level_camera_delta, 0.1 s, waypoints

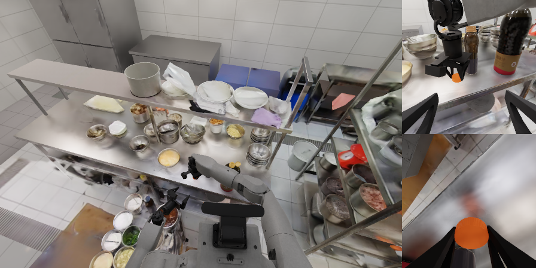R -35 1206 691, 0 100 -2, -52 2 85, 41. L -107 1094 511, 61 14 78, 79 0 -61, 89. Camera 1251, 0 73 68, 100 -1 0

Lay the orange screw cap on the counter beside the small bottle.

R498524502501499500486 L501500500500501500501
